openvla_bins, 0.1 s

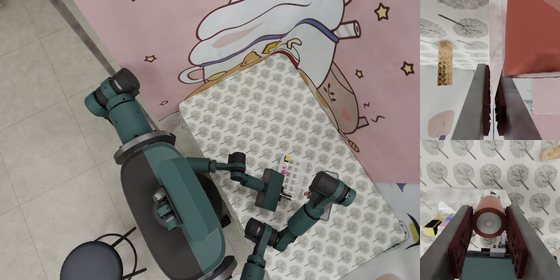R 375 201 950, 5 18 98, -30 94 -16, 22. L 322 237 1060, 80 37 46, 31 -93 20, 2. Camera 1160, 0 -22 -98

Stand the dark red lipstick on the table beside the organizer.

135 142 127 125 128 128 44 128 128 128 128 128 128 0
